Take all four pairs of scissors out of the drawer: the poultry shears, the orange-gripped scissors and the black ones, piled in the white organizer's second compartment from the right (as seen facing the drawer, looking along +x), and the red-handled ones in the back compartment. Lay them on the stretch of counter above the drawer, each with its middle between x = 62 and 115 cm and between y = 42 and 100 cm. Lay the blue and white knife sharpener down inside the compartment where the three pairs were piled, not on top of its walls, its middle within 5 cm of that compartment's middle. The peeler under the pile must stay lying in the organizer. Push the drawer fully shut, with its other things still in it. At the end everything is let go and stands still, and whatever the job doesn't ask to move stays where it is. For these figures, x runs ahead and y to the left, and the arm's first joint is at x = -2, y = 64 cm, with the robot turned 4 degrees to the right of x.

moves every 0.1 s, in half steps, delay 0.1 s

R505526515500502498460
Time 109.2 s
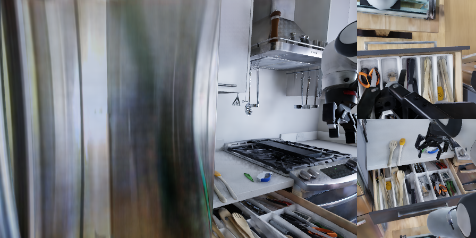C506 R627536381485593466409473468088e681480294

R509552528501504496460
R510558533503504495460
R514572544504506493464
R519578549504508493473
R519586555506508493483
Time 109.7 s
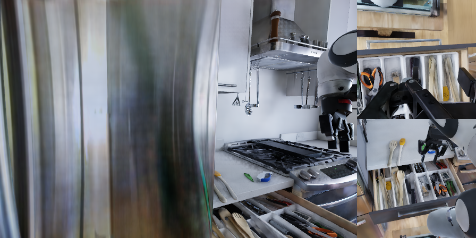C506 R628544384486593466408475470054e680479297

R517568544505506495492
R517570544505506495500
R519572547506504493500
R522580551506506493500
R520566543506504493500
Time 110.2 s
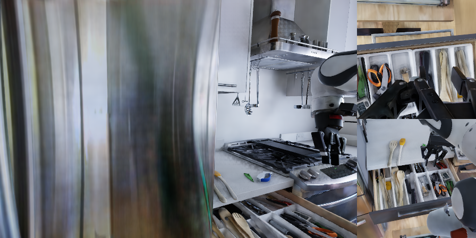C506 R630557392489594468406479474041e677477302

R520570543506504493500
R519574547506504493500
R520582551506504493500
R518566542506504493500
R520570543504504493500
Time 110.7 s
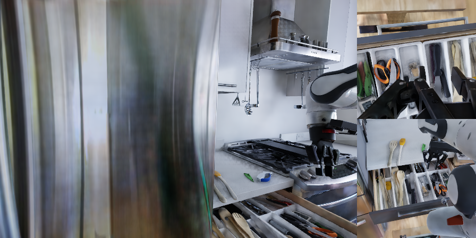C506 R632570399491595469404484477041e674476309

R521572547506504493500
R522580551506506491500
R518566542506504493500
R518570542504506493500
R519572547506506491500
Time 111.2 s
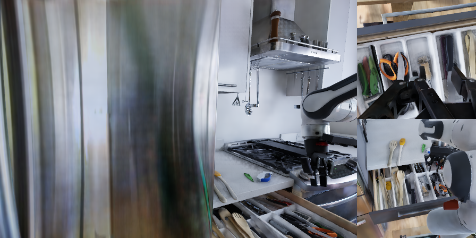C506 R634583406494595471403487480041e670474318

R520580551506508491500
R518566542504506491500
R518570542504508491500
R519572549504508491500
R519580555506508491500
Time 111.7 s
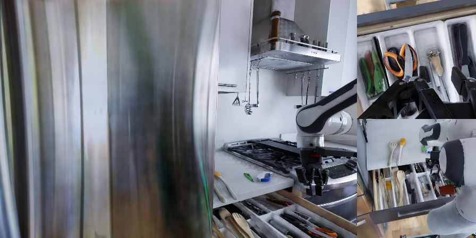C506 R637596413496596472402491482041e667474329

R517564546504506491500
R517566548504508491500
R516564552504508491500
R515564554504508491500
R514560552504508493500
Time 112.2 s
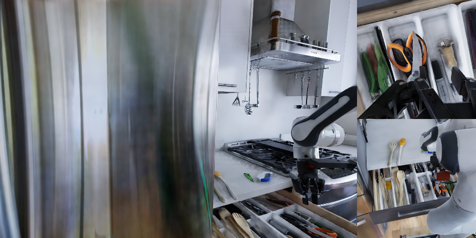C506 R639609419499597474401496486041e664476340

R512544543504506493500
R510536539503504495500
R511528535503504495500
R512524533505504495500
R512522531505504495500
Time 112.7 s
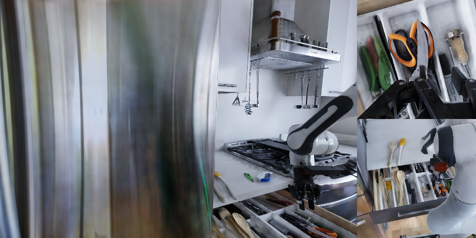C506 R640617424501597474401498488041e661479349

R510520529503504495500
R511518527503504495500
R511518527503504496500
R511518527505504497500
R511516525505504497500
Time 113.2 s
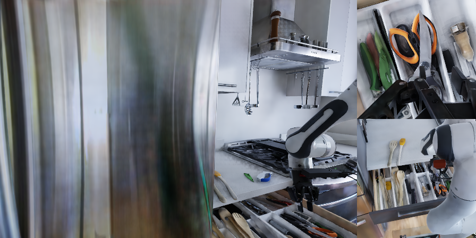C506 R640620426502597475401499489041e660480352

R510510520
R509504518
R507502516
R507500516
R507500514
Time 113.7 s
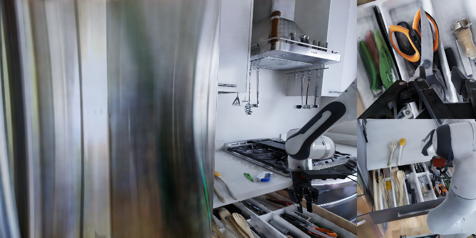C506 R641622427502597475401500490041e660481354

R506500511
R505500507
R503502505
hold
hold
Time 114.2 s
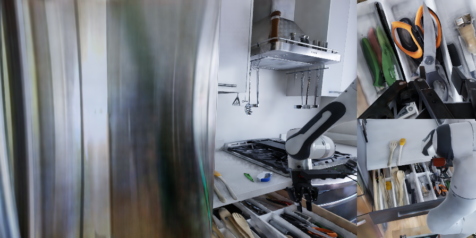C506 R642622429503597476400501491041e660481354

hold
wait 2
R502524492
R505544485500498500500
R508560479
R509562475
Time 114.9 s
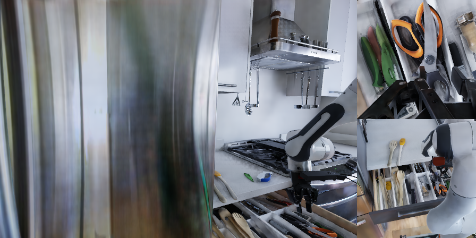C506 R642625429503597477400501491041e659482356

R509550477
R506540481
R504530482
R503524484
R501518484
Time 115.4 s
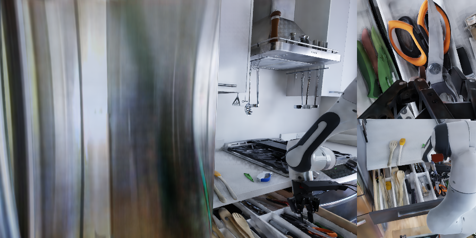C506 R643634427504597476400502491041e658484361

R501516484
R501516484
R501516484
R499514484
R499514484
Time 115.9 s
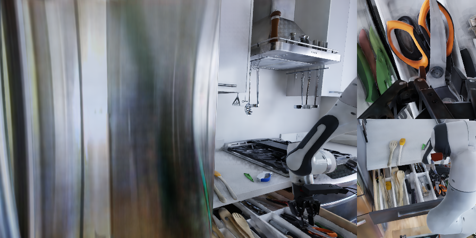C506 R643637426504597476400502491041e657485363

R499508485
R498504487
R498502487
R498500487
R498500487
R498500487
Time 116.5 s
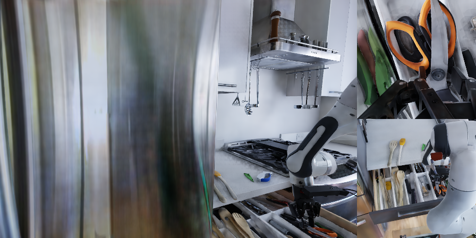C506 R644638426504597476400502491041e657486363

R498498491
R498498491
R498498491
R498498491
R498498491
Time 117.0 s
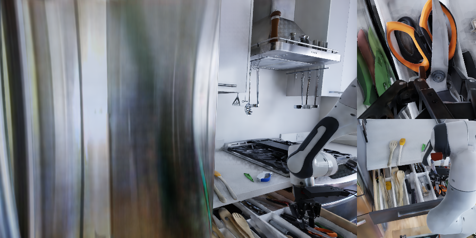C506 R644638425504597477401501489041e657486363

R497498493
R499498496
hold
hold
hold
R500498500500498500460
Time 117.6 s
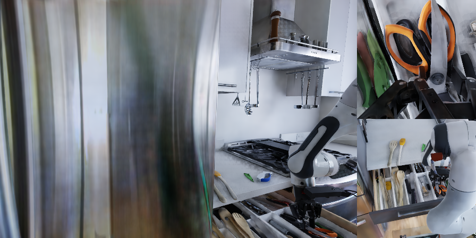C506 R643638424503597477401501490041e657485363

R500498500500498500460
R500500500500498500462
R500500500498500500471
R500500500498500500473
R500500500498500500473
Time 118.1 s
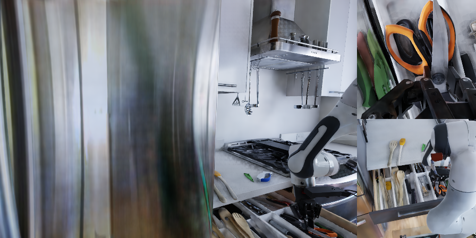C506 R643638424503597477401501489028e658485362

R500500500498500500473
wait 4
R499474504
R499448506
R498416512504498501490
R494388517510498500490
R493362523518494502481
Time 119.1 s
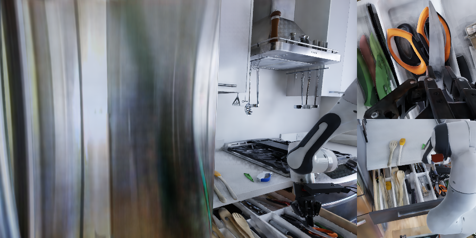C506 R643633424503597475401501489017e658483359

R491346523524492503488
R489340522528490504495
R488340520530490504500
R472362539528490502500
R455384558524492501500
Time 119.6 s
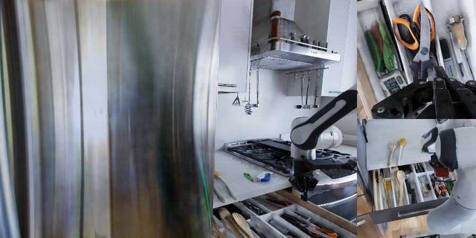C506 R639607430500599487401499485001e663477342

R446428575518494500500
R441462588513496498500
R442488596509500498500
R442504603505502497500
R440510606
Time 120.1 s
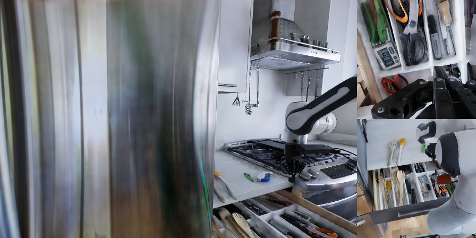C506 R630593440498600497402498480001e663476338

R437512608503502496500
R435510609505502497500
R435508609505502497500
R435508609505504497500
R437506610505504495500
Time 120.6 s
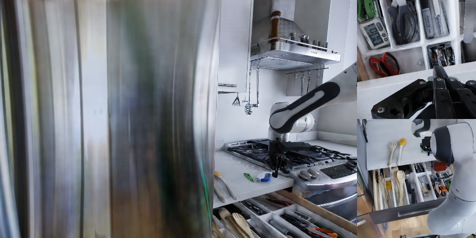C506 R619594455498600498402497479001e658480352

R437508610507504495500
R437508610507504495500
R437508610507504495500
R437508610505504495500
R436510612505502495500
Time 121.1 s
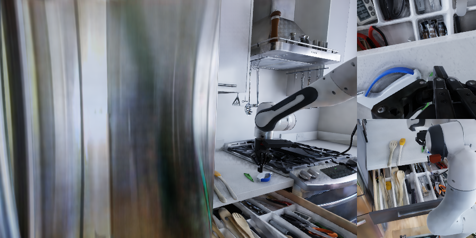C506 R608594470497600500402497478001e652488364

R436510612507502495500
R440512606507504495500
R445512597507504495500
R454512587507504495500
R468510569505504495500
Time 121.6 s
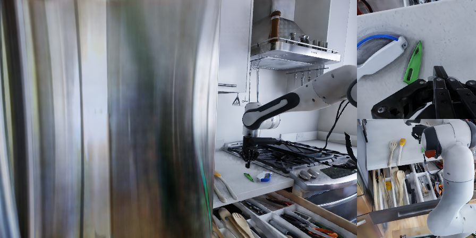C506 R598595484496600501403497477001e647497375

R473508560505504495500
R477506552505504495500
R478506549507504495500
R479506545507504493500
R479508541506504493500
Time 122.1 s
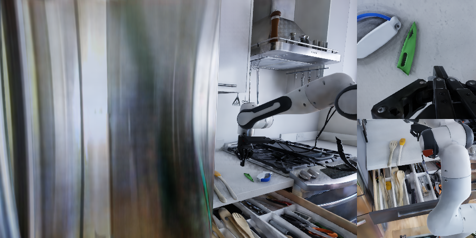C506 R594595490496600502403496477001e644504381

R482508539506504493500
R482508539505504495500
R484508540507506495500
R487508534507506495500
R490508529505506495500
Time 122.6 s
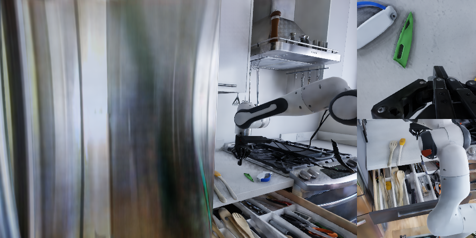C506 R592595494496600502403497477001e643508383

R493508523505504495500
R494506519505504495500
R494506519505504495500
R494506517505504495500
R497508516505504495500
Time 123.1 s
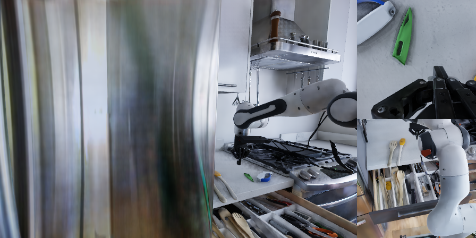C506 R591595495496600503403497477001e642509384

R498506512503502496500
R500504508
R503500505
R504498503
R504498499
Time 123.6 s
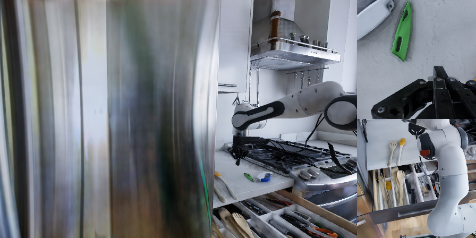C506 R590596497498600504402499479001e641511385

hold
R501500496
R501500496
R501500496
R501500496
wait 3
R520500473498502500540
R537502448494502499540
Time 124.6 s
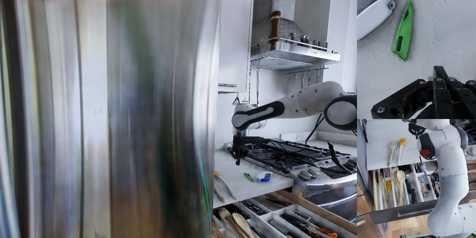C506 R591596497498600504402499479002e641511385

R537502446494502499538
R547498432494504499529
R552496423494504501520
R559498412493504503511
R545498430497504504500
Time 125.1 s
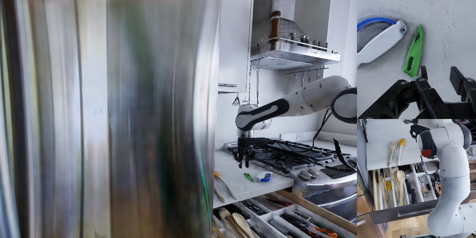C506 R598598489502600499402502480039e643505381

R545498428497504505500
R547500422497504505500
R553502413495504505500
R538500432497502505500
R541498431498502508500
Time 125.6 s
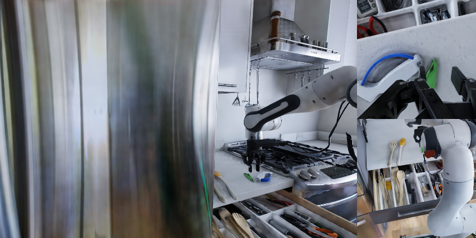C506 R607598477504600494402503483041e647496374

R543498427498502508500
R552502417496502507500
R538500434499500506500
R540500433499500506500
R541502429498500508500
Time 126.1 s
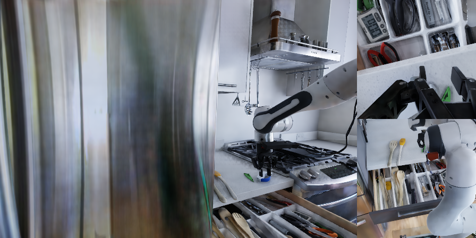C506 R616599465505599489401503485041e651489367

R549506420496500507500
R537504438498500508500
R537510438499500506500
R538518436499500506500
R543526427499500506500
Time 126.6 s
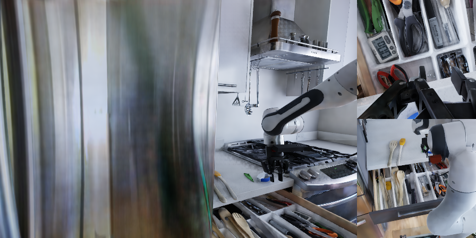C506 R625601454506598483401504487041e655485361

R532520445500500508500
R532526445502500509500
R532534445502500509500
R537544438501500506500
R528532453503500507500
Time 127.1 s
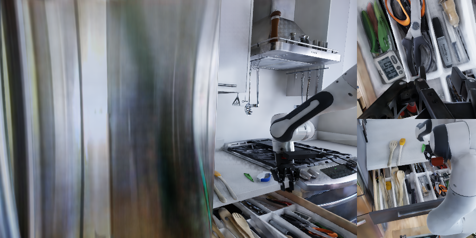C506 R632608443506598479401504488041e657482357

R528538455503500507500
R525538458503500507500
R525540458503500507500
R522538462503500507500
R515524475505498507500
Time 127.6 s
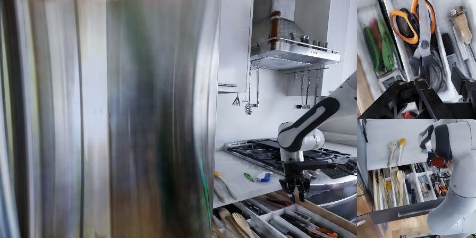C506 R638616434506597476401504489041e658482355

R510518480505498507500
R507514485505498507500
R507514487505500507500
R506512489505500507500
R506512491505500507500
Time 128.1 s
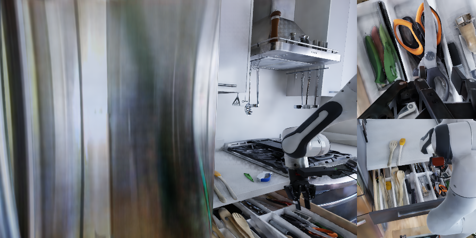C506 R641621430507596474401504489041e659482356

R506512493505498507500
R504512493507498507500
R503512495507498507500
R501508496507500507500
R500504500505500507500
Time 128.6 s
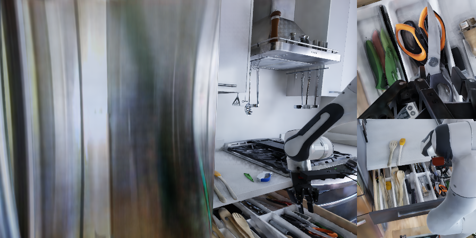C506 R643623428507596474401504489041e659482356

R497500504507500507500
R497498505507498507500
R495498505507498507500
R495498505507498507500
R497498504505500505500
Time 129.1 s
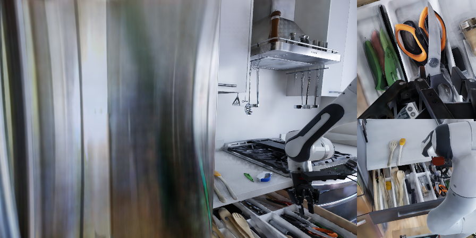C506 R643624428505597475401503489041e659482356

R498496500
R496496497
R496496497
R496498499
hold
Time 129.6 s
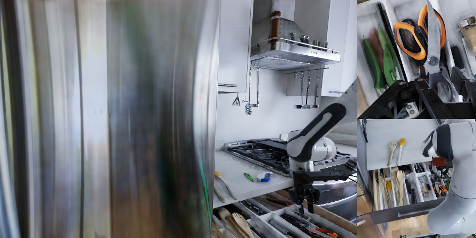C506 R643623428504597477401501489041e660481355

hold
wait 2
R501526494
R500544488498498500500
R499556484
R499560484498498502500
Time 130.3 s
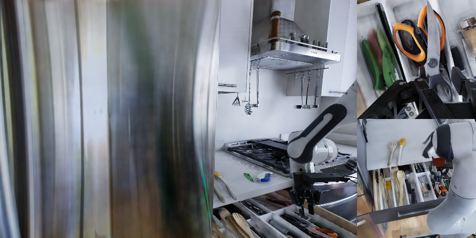C506 R643625427503597477401501489041e660481355

R500548492
R501542496
R500534500
R500532500
R500528500
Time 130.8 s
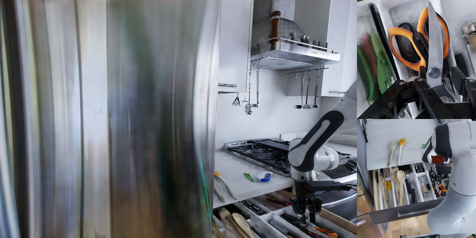C506 R643632424503597476401500489041e659483358

R500526500
R500528500
R498526502
R498526502
R500524502
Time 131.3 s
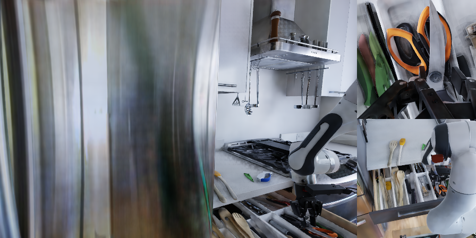C506 R643635423503597476401500489041e658484360

R500520502
R500516502
R499512504
R499510504
R499508504
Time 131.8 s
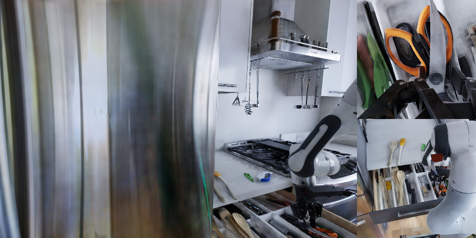C506 R643637423503597476401500489041e658485361

R499506504
R499504506
R499502506
R499502506
R499502504
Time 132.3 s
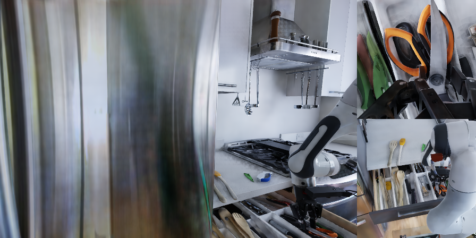C506 R643638423503597476401500489041e657485362

hold
hold
hold
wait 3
R500502498
R500502498500500500460
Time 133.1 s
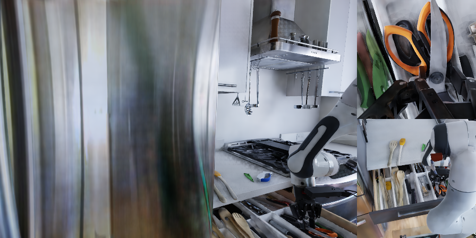C506 R643638424503597476401500489041e657485362

R500502498500500500460
R500502498500500500463
R499502496498500500471
R499502496498500500472
R499502496500500500472
R499502496
R499502496
R499502496
R499502496
R499502496
R499502496
R499502496
R499502496
R499502496
R499502496
R499502496
R499502496
R499502496
R499502496
R499502496
R499502496
R499502496
R499502496500500500514
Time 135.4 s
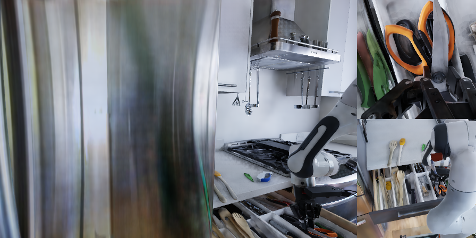C506 R643638424503597476401500489029e657485362

R499502496500500500508
R499502496500500500508
R503502496
R506502499
R506502499
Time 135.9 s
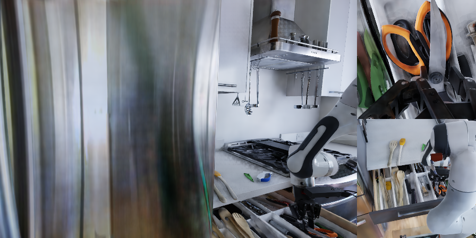C506 R642638424502597476401500489037e657485362

R506502499
R506502499
R506502499
R506502499
R506500499
R507498493
R509496487
R509496487
R509496487
R509496487
R508496489498500498464
R508496489498500498464
R506498489498500498466
R502498490498498500472
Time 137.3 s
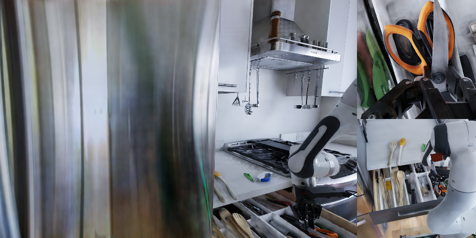C506 R643638423502597477401500489029e657485362

R502498490498498500472
R502498490498498500472
R502498490
R502498490
R502498490
R502498490
R502498490
R502498490
R502498490
R502498490
R502498490
R502498490
R502498490
R502498490
R502498490
R502498490
R502498490
R502498490
R502498490
R501494494
R501488496
R500480498
R500470498
R500454500500500498490
R500438500502500498490
R500420502506500499490
R501406506510500500490
R504402509514500501490
R507404507516502499480
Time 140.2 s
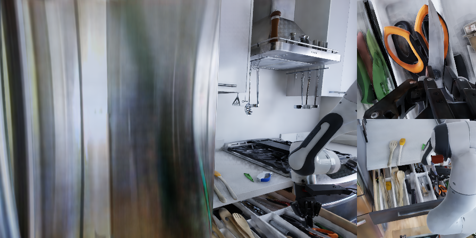C506 R642634423502598478401499488018e658483358

R509424504513502498487
R510442502509502498493
R511456504505502497500
R511464508505502497500
R510466510505502495500
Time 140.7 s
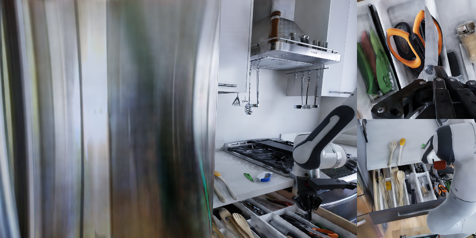C506 R641627423500598483401498488001e660479350

R510466512505502495500
R510468510
R507476506
R506486501
R504496499
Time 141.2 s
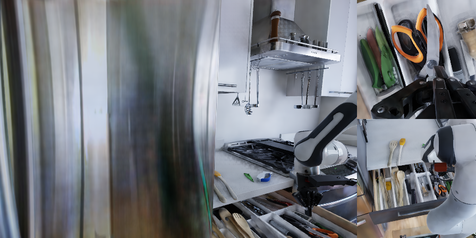C506 R642623424502599485401500488001e661478348

R502504498
R500506498
R500506500
R498506502
R498504502
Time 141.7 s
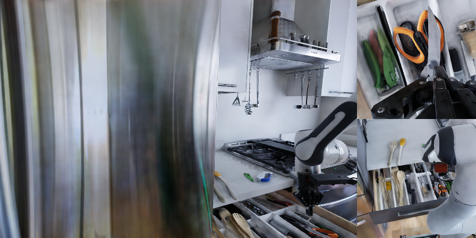C506 R643622424502599485401500489001e662478347

R498504502
R498504502
R500504502
R499504504
R499504504
R499502504
R499500506
R499500506
R499500506
R498524500490498498536
R497542495482496496536
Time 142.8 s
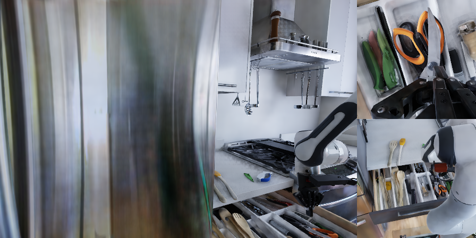C506 R643623423502599484401501489002e661479348

R496556491477496493533
R496558491477496493524
R496544497480496496516
R496534499488496498507
R498526500492498498500
